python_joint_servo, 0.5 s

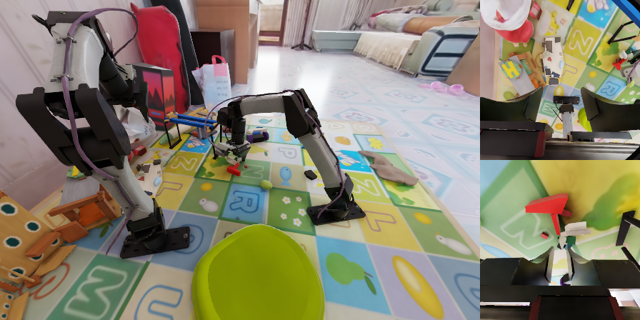R joints 42 133 115 -73 -8 -88, 338 -19 43, -10 9 -99, 76 65 -2, 28. L joints 11 85 110 -88 4 9, 270 356 300, 45 2 -89, 3 -100 -1, 87. Camera -300 100 550, 76 -14 -63, -17 -98 0
right.servo_j([0.739, 2.321, 2.006, -1.277, -0.137, -1.544])
right.gripper.move(0.028)
left.servo_j([0.199, 1.488, 1.919, -1.537, 0.073, 0.153])
left.gripper.move(0.087)

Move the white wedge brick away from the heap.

right.servo_j([0.742, 2.322, 1.974, -1.226, -0.137, -1.514])
right.gripper.move(0.027)
